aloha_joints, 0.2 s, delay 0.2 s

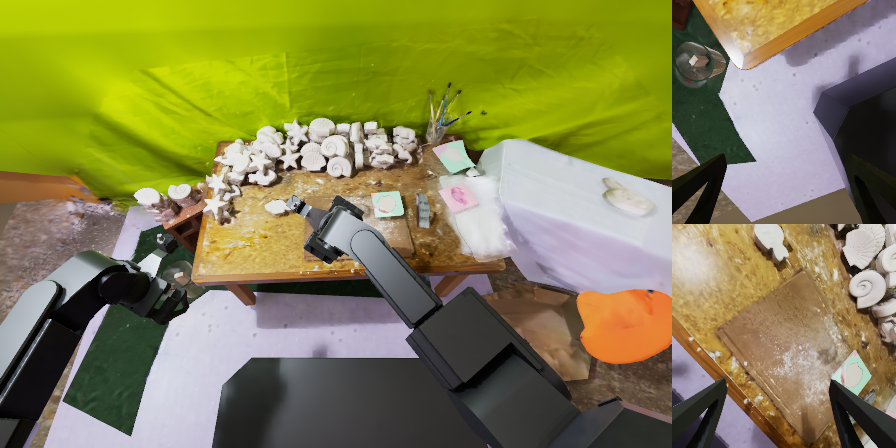R joints -16 -4 36 -74 17 17 57, 543 42 145, 51 15 -85, 76 -54 36, 82. L joints -9 -35 0 89 32 -27 -74, 389 371 136, 8 -8 -99, -43 -90 4, 92. Torso joints 180. Base. Camera 218 24 727, 50 1 -87, 0 -100 -1
[-0.152, -0.605, 0.006, 1.551, 0.567, -0.465, -1.293, 0.92, -0.271, -0.062, 0.625, -1.294, 0.288, 0.305, 0.997, 0.82, 0.180, 0.000, 0.000, 0.000]

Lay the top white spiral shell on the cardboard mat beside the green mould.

[-0.152, -0.605, 0.006, 1.551, 0.567, -0.465, -1.293, 0.92, -0.271, -0.062, 0.625, -1.294, 0.288, 0.305, 0.997, 0.82, 0.180, 0.020, -0.001, 0.000]
